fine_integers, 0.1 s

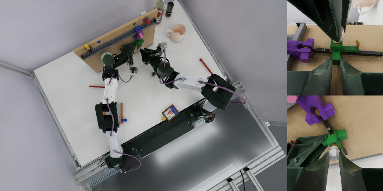R 474 -120 180, 100 -1 1, 0 -90 -44, 17. L 522 -91 176, 1 -100 -1, -2 1 -100, 14. Camera 166 55 958, 10 -6 -99, -49 -87 1
47378,-12042,17997,-19544,4630,-19827,1744,52167,-9136,17588,260,-22272,22037,1400

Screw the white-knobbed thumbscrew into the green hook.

47575,-12269,18030,-17672,6996,-17810,0,52105,-9260,17794,-79,-22232,22177,0
